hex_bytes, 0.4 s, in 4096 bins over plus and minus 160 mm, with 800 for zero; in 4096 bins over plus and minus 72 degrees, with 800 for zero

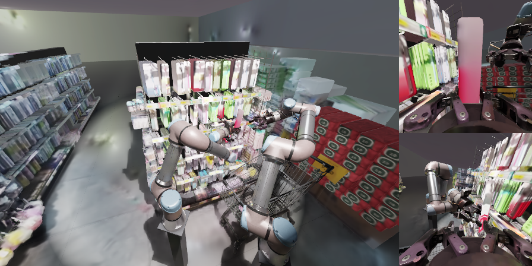R 412 597 1051, -92 39 -3, -10 -16 98, 79. L 324 648 1124, 72 9 69, 68 14 -72, 55. Camera 1823, 0 54 84, 100 0 0

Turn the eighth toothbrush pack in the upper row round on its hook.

8408147FF8018137D417F7A79DC82B5558B2882D5D
